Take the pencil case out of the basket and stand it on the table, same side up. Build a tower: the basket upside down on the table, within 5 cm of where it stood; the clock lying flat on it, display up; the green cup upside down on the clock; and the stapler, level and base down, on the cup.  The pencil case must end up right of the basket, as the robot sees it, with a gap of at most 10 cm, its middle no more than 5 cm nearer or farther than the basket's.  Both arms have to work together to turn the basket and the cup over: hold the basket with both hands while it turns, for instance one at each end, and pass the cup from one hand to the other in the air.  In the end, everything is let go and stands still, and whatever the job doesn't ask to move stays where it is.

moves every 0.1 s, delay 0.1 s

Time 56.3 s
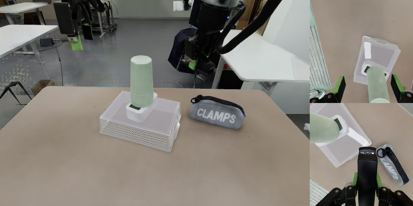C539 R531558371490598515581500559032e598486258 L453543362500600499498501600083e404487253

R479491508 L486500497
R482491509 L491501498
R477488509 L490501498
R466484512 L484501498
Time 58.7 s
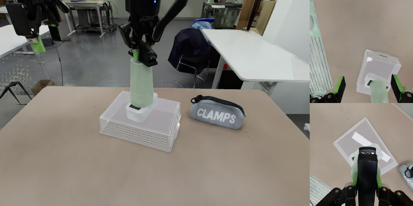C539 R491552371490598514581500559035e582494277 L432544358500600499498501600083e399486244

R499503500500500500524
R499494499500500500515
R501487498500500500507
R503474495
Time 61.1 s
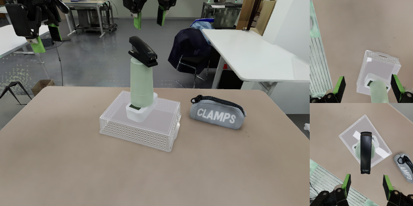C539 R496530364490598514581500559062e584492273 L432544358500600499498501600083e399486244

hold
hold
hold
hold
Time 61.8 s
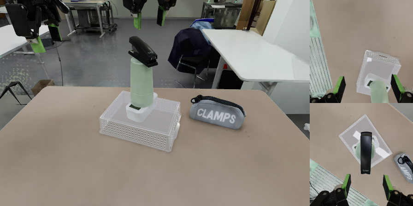C539 R496530364490599514581500559062e584492273 L432544358500600499498501600083e399486244

done
